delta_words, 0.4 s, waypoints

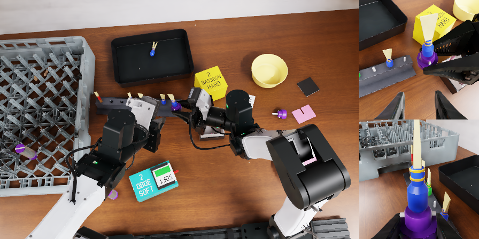R -15 786 338, -92 20 33, 33 1 94, 29. L -69 740 287, 46 57 68, 88 -17 -45, 28. Camera 915, -1 93 36, 100 1 0

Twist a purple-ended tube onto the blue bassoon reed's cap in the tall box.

R tipaway 0 close 29 L left 87 down 20 near 101 tipnear 20 ccw 17 tipleft 6
